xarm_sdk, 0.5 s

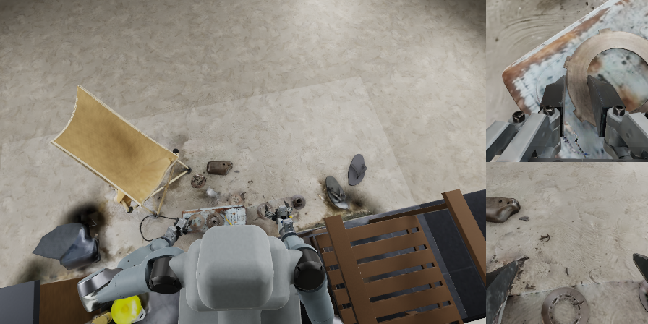R 281 -199 246, 77 15 -62, 16 -99 -3, 101. L 223 290 75, 54 -35 -77, -53 -85 0, 20. Camera 65 -17 1612, 31 -1 -95, -3 -100 0
right.set_servo_cartesian([281.2, -199.3, 245.7, -176.9, -51.6, 7.0])
right.set_gripper_position(850)
left.set_servo_cartesian([222.5, 289.6, 74.7, 179.7, -40.0, -32.0])
left.set_gripper_position(167)

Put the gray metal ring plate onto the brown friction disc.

left.set_servo_cartesian([225.4, 278.1, 115.5, 179.5, -40.2, -34.3])
left.set_gripper_position(46)
